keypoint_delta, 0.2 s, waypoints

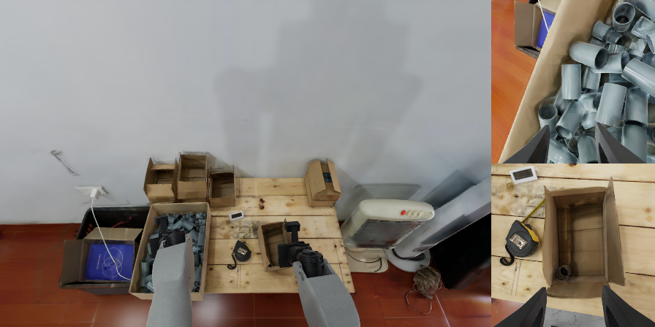R 147 860 267, -15 87 48, 99 11 12, 46. L -322 931 298, -53 82 19, 80 42 42, 38. Base. Camera 1084, 1 80 60, 100 -1 0

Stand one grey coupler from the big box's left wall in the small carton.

R500500500505500501496500500 L498501500496497499504501502 B500500500
